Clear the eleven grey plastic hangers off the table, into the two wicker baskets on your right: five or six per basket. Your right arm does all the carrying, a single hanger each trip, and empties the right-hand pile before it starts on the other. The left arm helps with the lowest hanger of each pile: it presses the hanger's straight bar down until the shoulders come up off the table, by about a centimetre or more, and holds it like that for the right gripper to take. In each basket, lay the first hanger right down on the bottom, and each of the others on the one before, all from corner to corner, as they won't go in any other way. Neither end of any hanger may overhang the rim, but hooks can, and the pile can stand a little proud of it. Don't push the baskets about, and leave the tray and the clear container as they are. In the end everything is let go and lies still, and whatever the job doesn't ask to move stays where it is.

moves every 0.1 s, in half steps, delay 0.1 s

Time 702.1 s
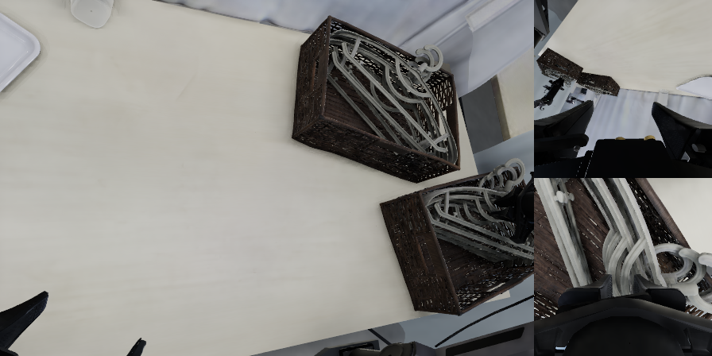C558 R716636300517598513541481589026 L508610246551557564415527544099

hold
R493472496503500497500
R488444492505500494500
R478398486511496485500
R471368485517494478500
R445356486521482468500
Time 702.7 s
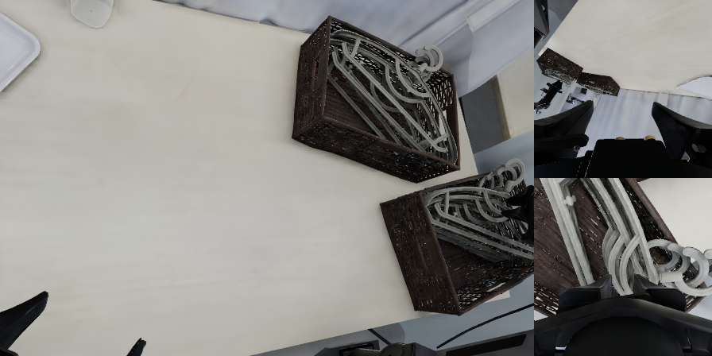C558 R714625299522596517540475588026 L508610246551557564415527544099

R424356491522468461500
R399378495519452455500
R387394497519442449500
R381420492516436447500
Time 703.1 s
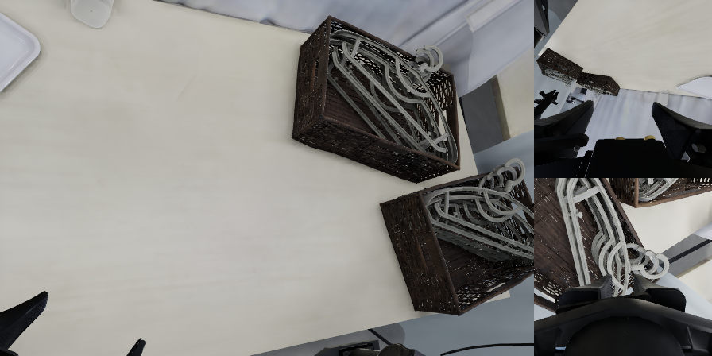C558 R700602298535587535517458589026 L508610246551557564415527544099

R379436488513434444500
R382454482512436441500
R384466476512436441500
R389480470515436441540
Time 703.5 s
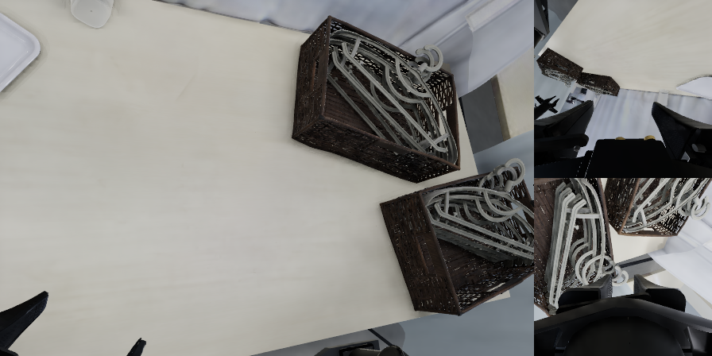C558 R677592295540572556472451583026 L508610246551557564415527544099

R392488465517438440540
R396500460519440439540
R399508457522440439539
R411518458522444439526
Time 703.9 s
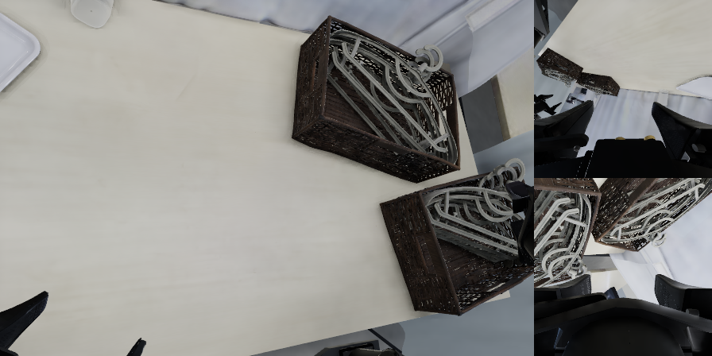C558 R658592287536554576432459561081 L508610246551557564415527544099

R419522462524448441510
R436520472522460455500
R454512480519470464500
R475504491513482479500
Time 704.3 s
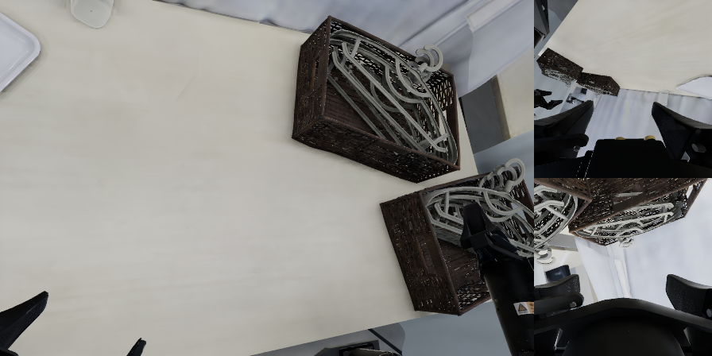C558 R645596280525536590409477535099 L508610246551557564415527544099

R490496499508492488500
R499492501505496494500
R500492503506498497500
R502492504506498497500
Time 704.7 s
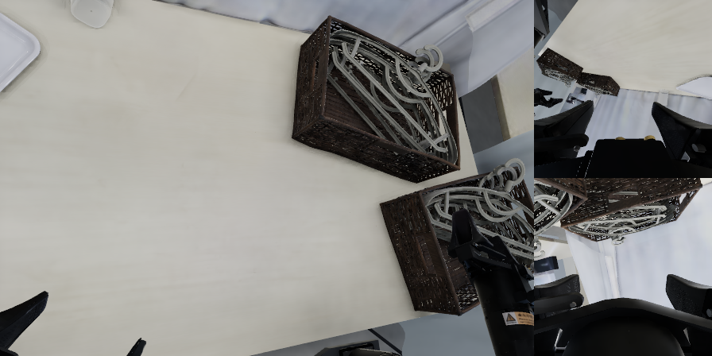C558 R642597279522532592406481529099 L508610246551557564415527544099

R503492503
R504494501
R504496501
hold
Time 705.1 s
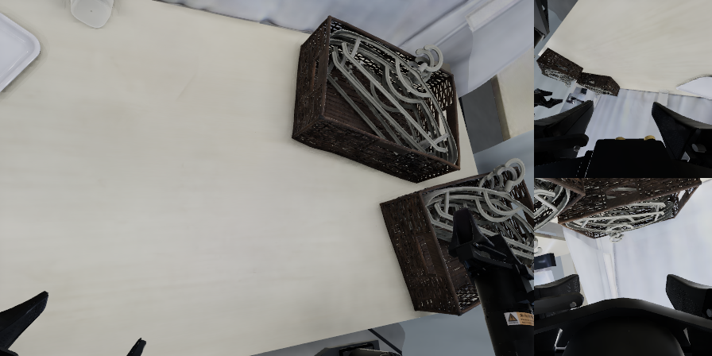C558 R642596279522530593406482528099 L508610246551557564415527544099

hold
hold
hold
hold
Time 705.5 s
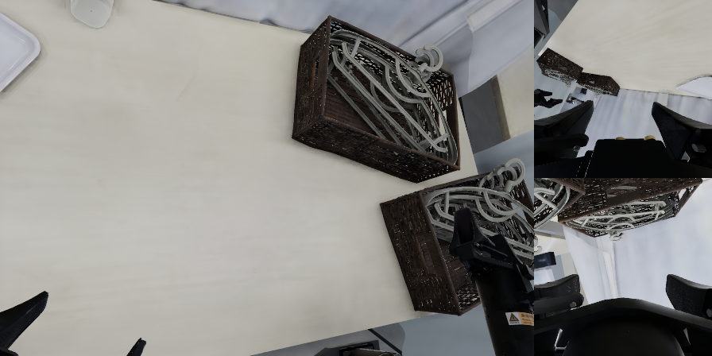C558 R642596279522529593406482528099 L508610246551557564415527544099

hold
hold
hold
hold
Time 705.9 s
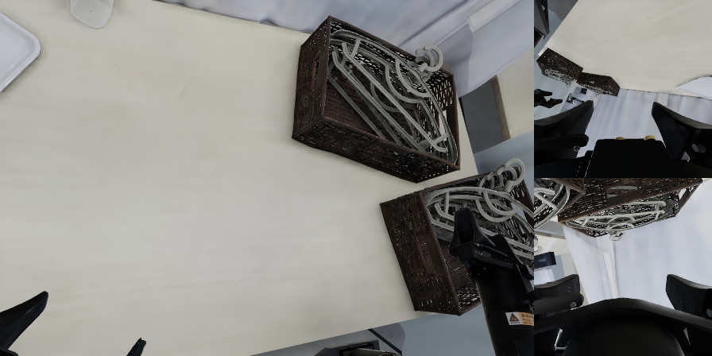C558 R642595279522529593406482528099 L508610246551557564415527544099

hold
hold
hold
hold
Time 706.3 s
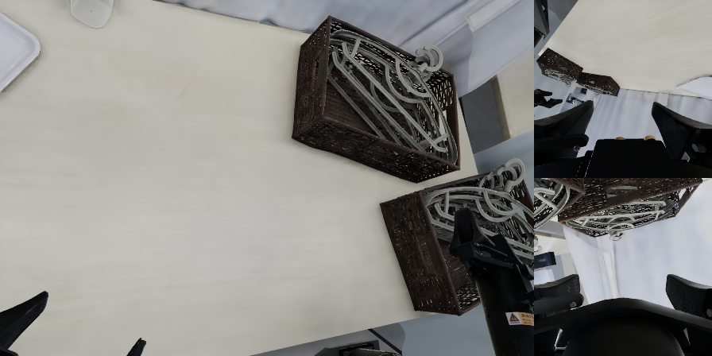C558 R642595279522529593406482528099 L508610246551557564415527544099

hold
hold
hold
hold
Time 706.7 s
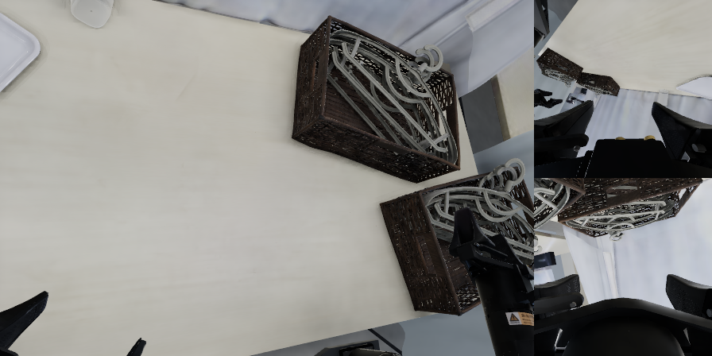C558 R642595279522529593406482528099 L508610246551557564415527544099

done
